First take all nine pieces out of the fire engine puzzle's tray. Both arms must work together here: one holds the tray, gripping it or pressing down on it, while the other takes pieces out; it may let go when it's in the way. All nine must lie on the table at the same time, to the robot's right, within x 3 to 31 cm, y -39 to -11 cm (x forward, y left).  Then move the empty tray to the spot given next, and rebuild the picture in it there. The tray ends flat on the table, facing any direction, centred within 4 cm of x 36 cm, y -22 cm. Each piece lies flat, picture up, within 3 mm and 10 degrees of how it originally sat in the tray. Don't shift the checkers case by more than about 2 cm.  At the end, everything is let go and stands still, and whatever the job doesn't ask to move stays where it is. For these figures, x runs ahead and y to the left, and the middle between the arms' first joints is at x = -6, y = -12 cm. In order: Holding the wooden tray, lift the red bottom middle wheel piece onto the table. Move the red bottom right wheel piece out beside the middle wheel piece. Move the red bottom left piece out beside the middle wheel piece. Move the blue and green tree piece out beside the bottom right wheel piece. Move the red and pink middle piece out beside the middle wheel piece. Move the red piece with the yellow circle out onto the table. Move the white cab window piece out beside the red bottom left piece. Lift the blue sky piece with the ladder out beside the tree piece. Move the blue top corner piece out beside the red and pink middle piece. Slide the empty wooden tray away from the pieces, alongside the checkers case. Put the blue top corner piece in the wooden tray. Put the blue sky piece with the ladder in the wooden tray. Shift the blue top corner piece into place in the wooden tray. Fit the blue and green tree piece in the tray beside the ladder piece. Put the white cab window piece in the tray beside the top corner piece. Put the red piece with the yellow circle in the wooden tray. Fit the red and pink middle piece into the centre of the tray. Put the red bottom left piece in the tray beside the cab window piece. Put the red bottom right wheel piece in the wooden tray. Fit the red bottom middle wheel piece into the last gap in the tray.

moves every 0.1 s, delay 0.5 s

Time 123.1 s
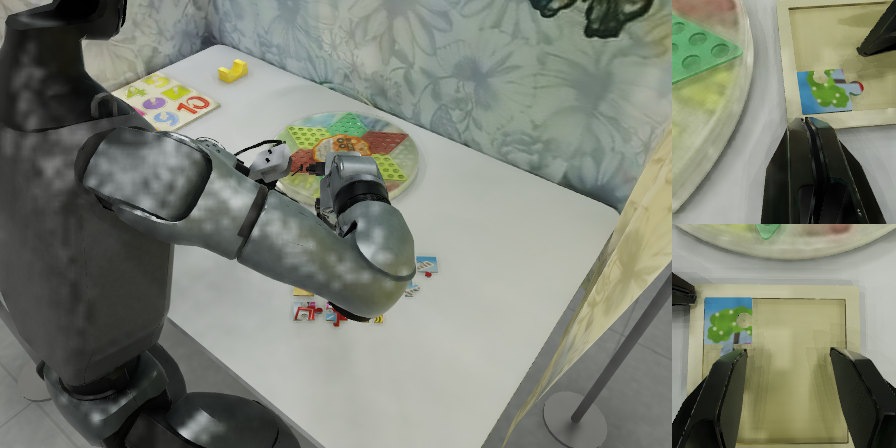C544 R499637390504584555600497498044e507589325 L487643399581558494491502400000e409618384

R492505503 L495507500499499503500
R493506502 L495507500499499503500
R494506502 L495507500499499503500
R495504501 L495507500499499503500
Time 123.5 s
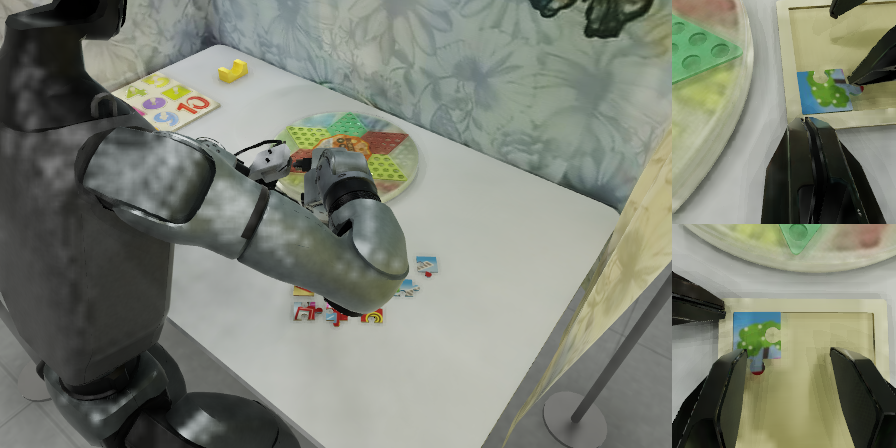C544 R496637392504584555600497497044e506591327 L487643399581558494491502400000e409618384

R497503501 L495507500499499503500
R498502500 L495507500499499503500
R498502499 L495507500499499503500
R498502499 L495507500499499503500
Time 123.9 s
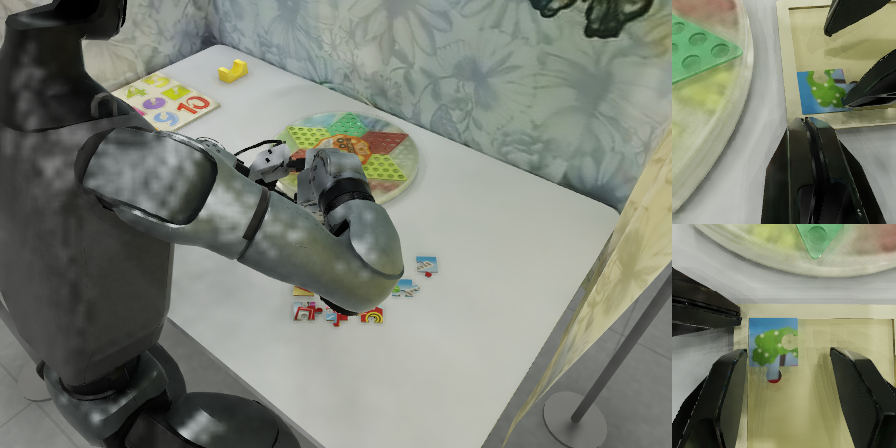C544 R493639393503584555600498498044e505592329 L487643399581558494491502400000e409618384

R498502499 L495507500499499503500
R498502499 L495507500499499503500
R498502499 L495507500
R498502499 L495507500499499503500
